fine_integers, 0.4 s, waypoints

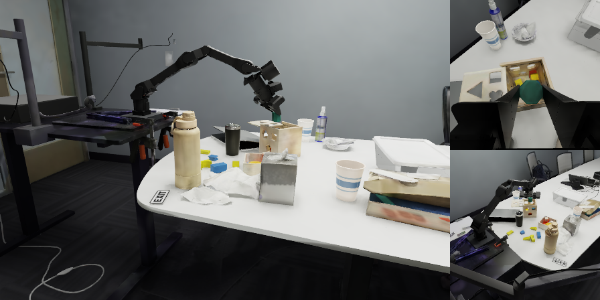R 613 129 204, 48 41 -78, 63 -77 -1, 33. Camera 827 -1191 421, -31 91 -29, 95 33 0
61327,12880,20388,-25984,-9229,-9110,3349

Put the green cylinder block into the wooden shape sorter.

61775,13145,19953,-25857,-9505,-9038,2288
